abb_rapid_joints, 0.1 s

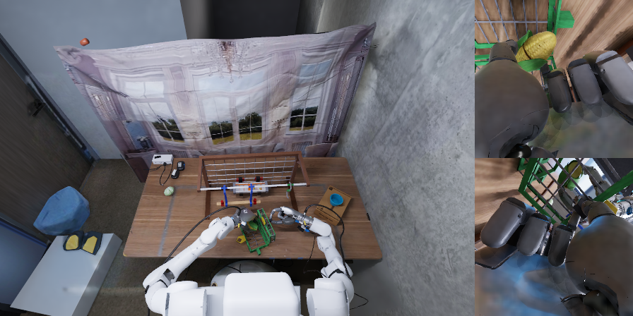R joints -36 -34 -38 -41 39 67 59, 446 -120 144, -36 88 -31, -92 -38 -2, 8, tips -44 -158 227, -45 -173 229, -17 -147 130, 6 -146 128, 25 -145 122. L joints 42 43 44 -120 51 5 -35, 437 -10 89, 1 0 -100, 92 -40 1, 42, tips -82 141 219, -84 196 220, -37 148 124, -17 150 124, 3 154 118. Camera -89 39 1346, 63 2 -77, 0 -100 -3
T_ROB_R: MoveAbsJ [-35.6,-33.9,-38.1,-41.4,39.5,66.8,58.8], vmax, fine, tool0;
T_ROB_R: g_MoveTo 8.3;
T_ROB_R: Set_thumb [-44.2,-157.5,226.8];
T_ROB_R: Set_index [-44.8,-173.2,228.5];
T_ROB_R: Set_middle [-17.1,-147.4,129.8];
T_ROB_R: Set_ring [6.1,-146.4,127.9];
T_ROB_R: Set_little [24.9,-144.7,121.9];
T_ROB_L: MoveAbsJ [42.3,42.7,44.4,-120.0,50.6,4.5,-34.6], vmax, fine, tool0;
T_ROB_L: g_MoveTo 42.5;
T_ROB_L: Set_thumb [-82.1,140.5,219.3];
T_ROB_L: Set_index [-83.9,196.0,220.1];
T_ROB_L: Set_middle [-36.6,148.3,124.4];
T_ROB_L: Set_ring [-17.0,150.3,123.7];
T_ROB_L: Set_little [2.9,154.2,117.8];

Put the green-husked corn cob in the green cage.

T_ROB_R: g_MoveTo 0.0;
T_ROB_R: Set_thumb [-44.3,-157.4,226.9];
T_ROB_R: Set_index [-44.8,-173.1,228.5];
T_ROB_R: Set_ring [6.1,-146.4,128.0];
T_ROB_L: MoveAbsJ [42.5,42.1,45.6,-117.2,51.5,3.6,-32.6], vmax, fine, tool0;
T_ROB_L: g_MoveTo 0.0;
T_ROB_L: Set_thumb [-82.3,140.1,219.4];
T_ROB_L: Set_index [-84.1,196.4,220.0];
T_ROB_L: Set_ring [-17.1,150.4,123.5];
